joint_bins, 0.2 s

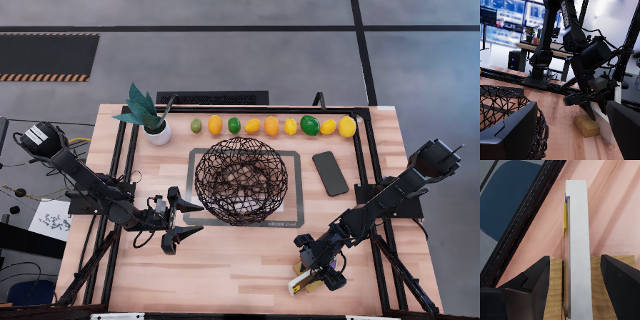R joints 38 91 39 1 -12 18, -255 -191 72, -54 35 -76, 81 47 -35, 37. L joints -38 73 22 51 -42 -14, -125 126 242, 5 -100 0, -97 -5 23, 52. Camera -308 14 1038, 41 1 -91, 1 -100 0

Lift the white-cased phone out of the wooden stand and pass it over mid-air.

129 133 130 132 129 129 115 125 136 138 124 124 126 167
